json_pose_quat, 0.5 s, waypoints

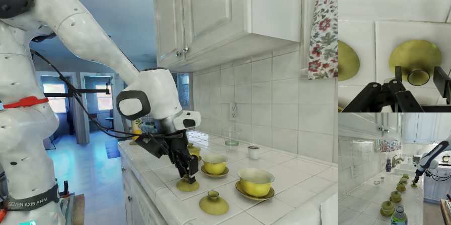R 423 -206 30, 28 2 -96, -4 100 1, 46. Camera 149 -623 280, 47 88 -9, 88 -47 -5
{"arm": {"position": [0.423, -0.206, 0.030], "rotation": [0.142, -0.019, 0.990, 0.007], "gripper": 0.046}}

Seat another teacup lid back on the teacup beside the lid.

{"arm": {"position": [0.423, -0.206, 0.032], "rotation": [0.149, -0.019, 0.989, 0.002], "gripper": 0.003}}
